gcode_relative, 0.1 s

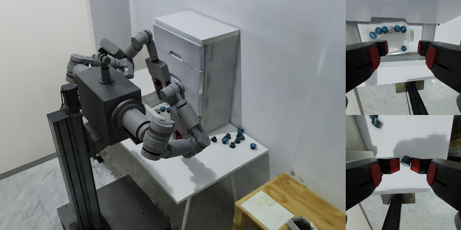R 340 -161 91, 12 4 -99, -12 -99 -5, 8. L 461 172 224, 21 -12 -97, -8 -99 11, 106. Camera -550 -1267 1316, 49 67 -56, 81 -59 0

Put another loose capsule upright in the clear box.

T1 G91 G1 X10.8 Y-3.2 Z16.6 A5.0 B1.7 C-9.3 S0.5
T2 G91 G1 X-3.1 Y-24.8 Z-2.0 A-2.6 B0.2 C-1.0 S106.0
